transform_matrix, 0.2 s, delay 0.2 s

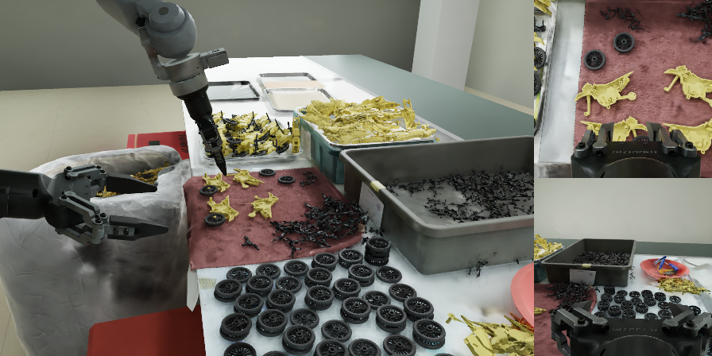R 428 -223 186, 96 12 -26, 12 -99 -1, 102. L 543 209 57, 31 1 -95, 3 -100 0, 46. Camera 453 -701 421, 19 90 -39, 98 -20 0
right matrix: 0.255 0.125 0.959 0.428 0.019 -0.992 0.124 -0.223 0.967 -0.013 -0.256 0.186; gripper: 0.102
left matrix: 0.952 0.030 0.306 0.543 0.028 -1.000 0.010 0.209 0.306 -0.001 -0.952 0.057; gripper: 0.046

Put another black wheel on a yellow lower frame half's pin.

left matrix: 0.945 -0.116 0.307 0.600 -0.110 -0.993 -0.035 0.244 0.309 -0.001 -0.951 0.055; gripper: 0.045
